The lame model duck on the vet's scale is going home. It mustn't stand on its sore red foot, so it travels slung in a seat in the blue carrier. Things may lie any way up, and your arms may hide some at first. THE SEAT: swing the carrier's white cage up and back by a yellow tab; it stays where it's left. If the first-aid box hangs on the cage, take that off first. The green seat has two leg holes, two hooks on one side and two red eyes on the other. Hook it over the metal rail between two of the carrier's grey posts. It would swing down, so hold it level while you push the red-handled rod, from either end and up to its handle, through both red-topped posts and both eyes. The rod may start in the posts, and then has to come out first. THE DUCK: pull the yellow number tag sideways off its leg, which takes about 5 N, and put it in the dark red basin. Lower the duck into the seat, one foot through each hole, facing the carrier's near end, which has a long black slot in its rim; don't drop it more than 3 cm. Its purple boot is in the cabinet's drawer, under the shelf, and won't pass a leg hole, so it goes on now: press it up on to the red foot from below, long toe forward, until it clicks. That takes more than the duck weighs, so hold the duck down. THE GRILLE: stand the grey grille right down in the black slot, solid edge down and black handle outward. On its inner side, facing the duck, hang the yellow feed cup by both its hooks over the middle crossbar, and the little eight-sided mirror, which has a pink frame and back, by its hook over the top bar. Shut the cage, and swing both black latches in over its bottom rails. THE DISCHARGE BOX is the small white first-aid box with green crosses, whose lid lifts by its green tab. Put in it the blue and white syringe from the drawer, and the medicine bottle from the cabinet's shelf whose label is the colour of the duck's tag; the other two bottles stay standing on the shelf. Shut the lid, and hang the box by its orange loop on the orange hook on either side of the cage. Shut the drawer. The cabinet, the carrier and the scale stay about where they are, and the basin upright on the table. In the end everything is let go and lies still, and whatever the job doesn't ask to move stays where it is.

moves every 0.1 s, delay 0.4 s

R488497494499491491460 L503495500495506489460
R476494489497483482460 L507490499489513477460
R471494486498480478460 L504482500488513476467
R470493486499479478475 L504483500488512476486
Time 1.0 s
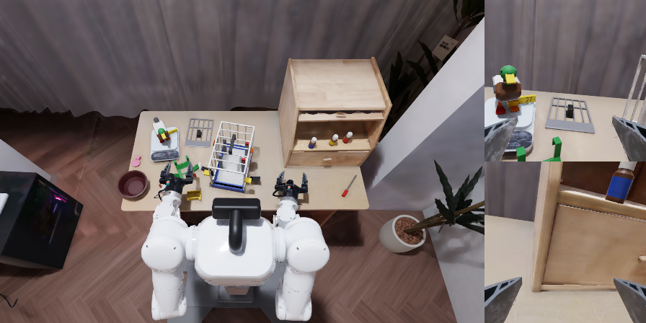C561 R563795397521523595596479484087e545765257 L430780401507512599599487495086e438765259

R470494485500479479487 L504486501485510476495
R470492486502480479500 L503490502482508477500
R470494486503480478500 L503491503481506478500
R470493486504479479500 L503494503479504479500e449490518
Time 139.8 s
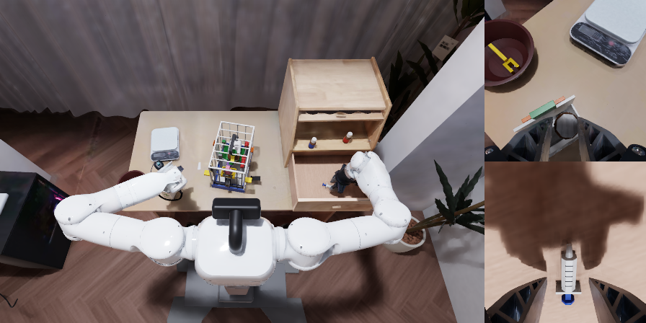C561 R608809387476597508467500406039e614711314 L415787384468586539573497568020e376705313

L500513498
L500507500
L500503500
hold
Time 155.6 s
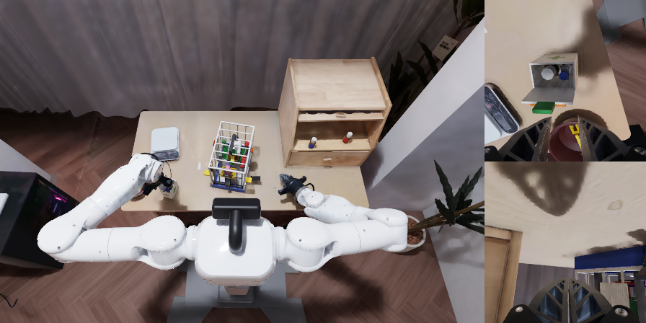C561 R544801397455550574416504446000e615715309 L407777377487597521466516407022e374702296

R502504497
R502504497
R502502499
R502502498
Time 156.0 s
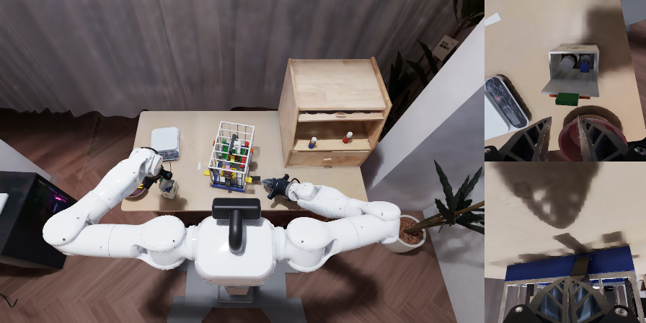C561 R526804391437557553436500423000e613718315 L406778382487597522469517407022e374704301

R501502498
R500502499
R500501499
hold
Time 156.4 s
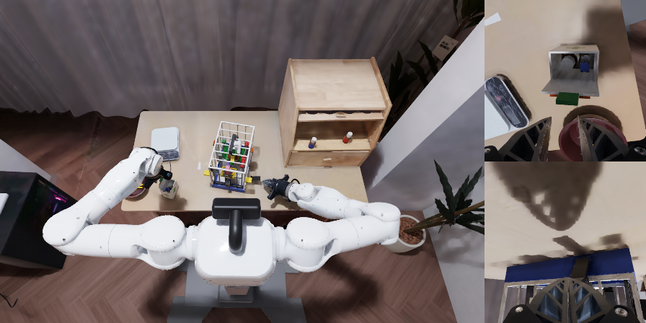C561 R526804390437557553436500423000e613718315 L406778382487597522469517407022e374704301

R494506504 L500501500500500500478
R487512509 L500502501500500500478
R484509510 L498511502500500500492
R485503508 L497519504
R486493506 L501521500
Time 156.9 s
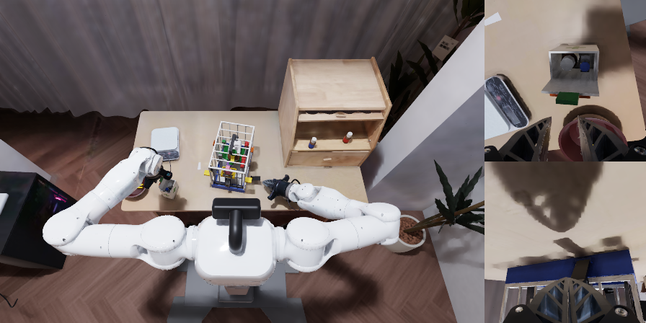C561 R526805391438557553435501424000e613719315 L406778382487597522469517407015e374704301

R486486505 L506517499
R484483504 L515511496
R482483504 L523505493
R481486504 L525509492
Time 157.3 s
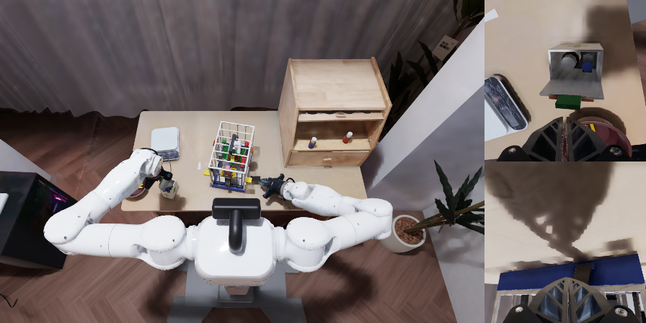C561 R521808394438558553435500424000e610722320 L405782383487597523469518407000e374705302

R481488504 L522515493
R483490503 L517522494
R486492503 L512525495
R490494502 L507523496
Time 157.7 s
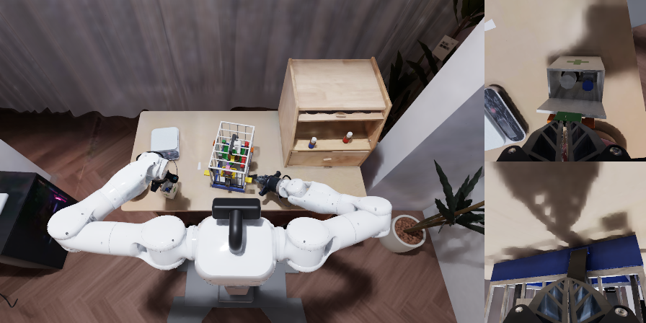C561 R516804395438558553435500424000e609722322 L411786382487596523470518406000e375706305

R494495501 L504519497
R503495498 L502510498
R510494495 L501504499
R517488489 L500493499
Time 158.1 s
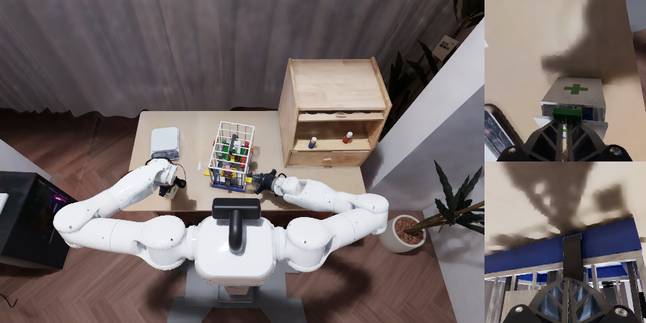C561 R511802396438558553435501424000e608723324 L418794380487597523469518407000e376709309

R520482485 L501484497
R512487490 L503477497
R504495497 L504475496
R499498499 L503484498
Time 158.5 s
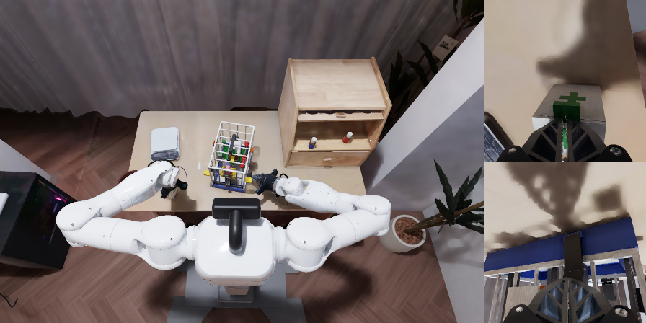C561 R514800394438558553436500424000e609722322 L418797379487597522469517407000e376710309

L502495500
hold
hold
hold
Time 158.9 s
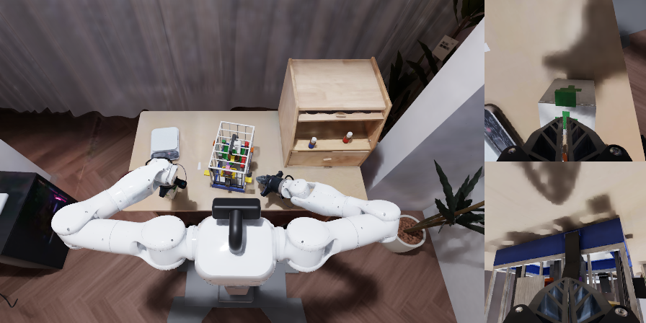C561 R518796391438558553435500424000e612718316 L419789377487597522469517406000e375708307

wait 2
R515500500500501500540 L493515506492499507540
R530500500500501500540 L487528512483497514540
R539501502500501500540 L493519510489497508540
R540502503500501499540 L496506504497499502540
R525502503500501499540 L497501500499500501540
R509501503501501499525 L499500500500500500525
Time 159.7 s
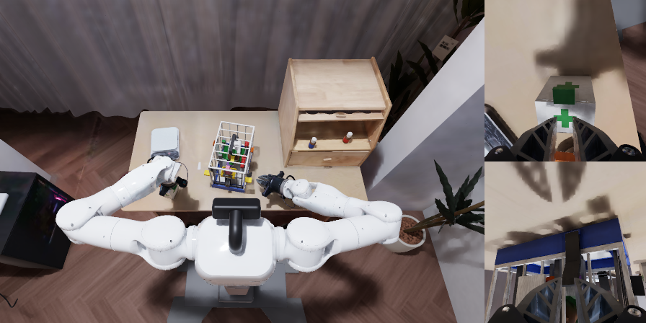C561 R521796390437557553436500423022e613716314 L417792379480597514469507405021e377710312

R501500501501500500509 L499500501500500500509
hold
hold
hold
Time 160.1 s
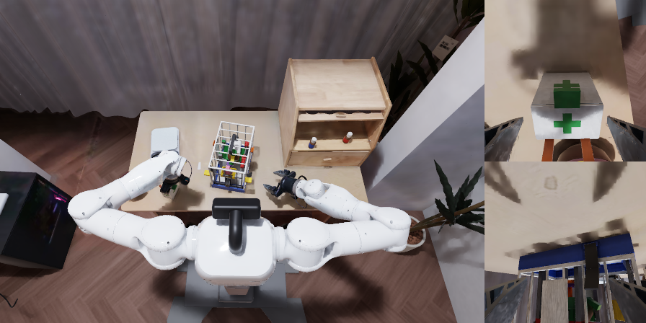C561 R532796391438558553435500424077e615713308 L416795380475597507470499405077e380714320

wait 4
L498509500
L495519501
L494523499
L494522499
L496517500
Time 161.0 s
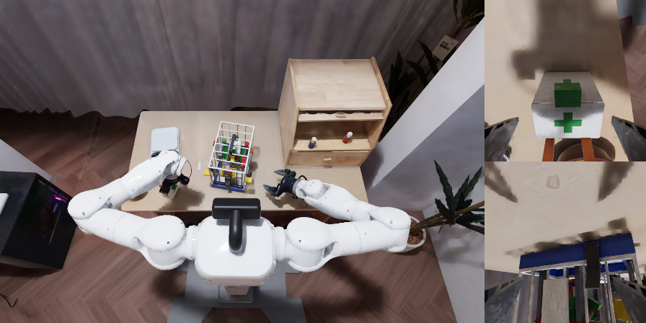C561 R533796391438557553435501424085e615713308 L416795381475597508470500405085e380714320

L497512500
L498506500
L499503499
hold
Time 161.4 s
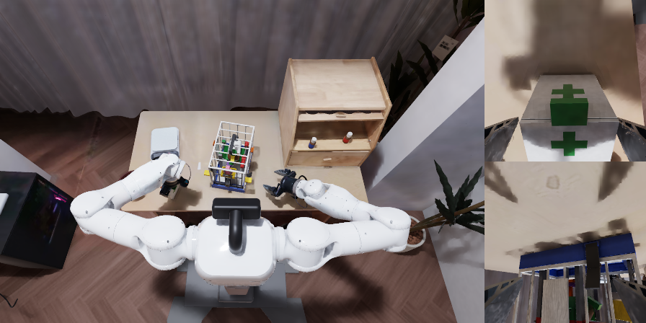C561 R533796391438557553435501424085e615713308 L414803381475597508470500405085e380716321

Le499495501
L500500500501499500460
L499499500501499500460e500502498
L500500500500500500460e500504497
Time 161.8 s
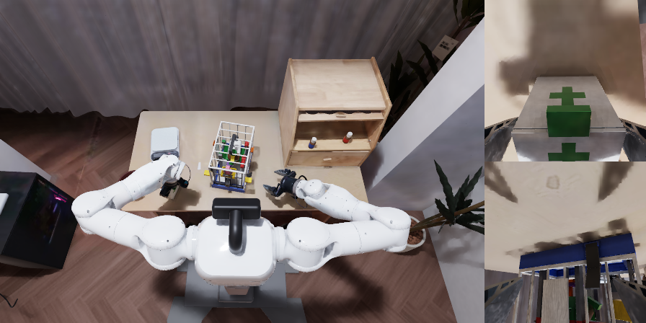C561 R533796391438557553435501424085e615713308 L413806381475597507470499405085e380717321

L501500499500500500460
L501500500500500500460
L501500500500500500460
hold
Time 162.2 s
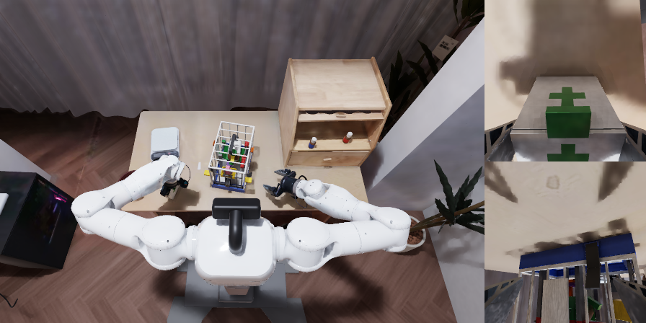C561 R533796391438557553435501424085e615713308 L413806381475596508470500404070e380717321

hold
hold
hold
L500484500
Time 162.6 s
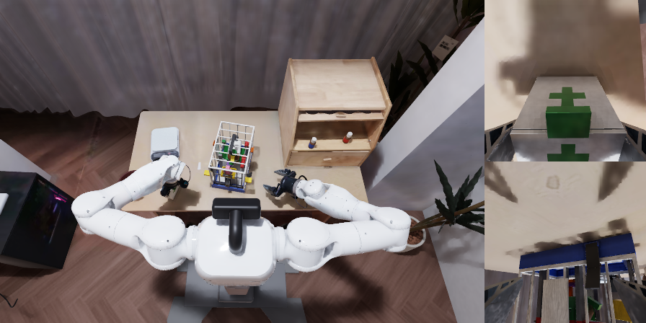C561 R533796391438557553435501424085e615713308 L413806381475596508470500404070e380717321

L500469501500501499490
L506472511498514498490
L513484517494526497490
L515492518493529497490
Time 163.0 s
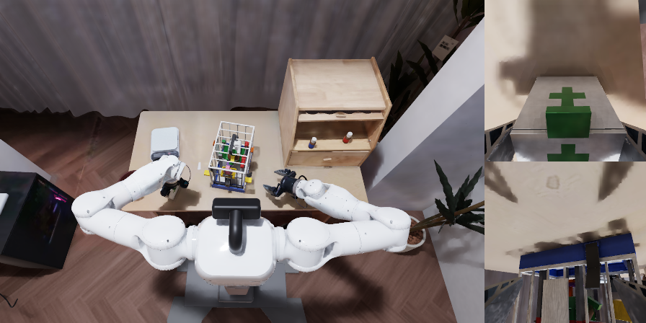C561 R533796391438557553435501424085e615713308 L413805381475596507470499404070e380717321

L513493519494528497490
L513494518494529497490
L513494519495529497490e506493516
L514494519496529496490e506491516
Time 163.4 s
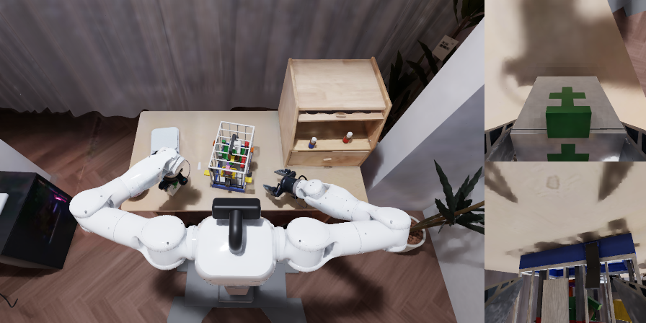C561 R533796391438557553435501424085e615713308 L417797384480598506446494416070e380715322

L513494519496529496490
L513494518496529496490
L513494518497529496490
L513495518498529496490
